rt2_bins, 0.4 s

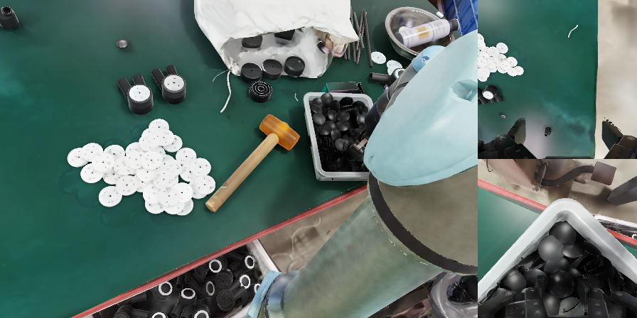R 424 -491 55, 9 1 -100, -50 86 -4, 41. L 372 322 447, 51 0 -86, -2 100 -1, 87. Camera 82 7 781, 44 -26 -86, -28 -95 14

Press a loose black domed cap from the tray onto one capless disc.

0 128 128 128 128 128 128 178 128 128 128 128 128 128 1
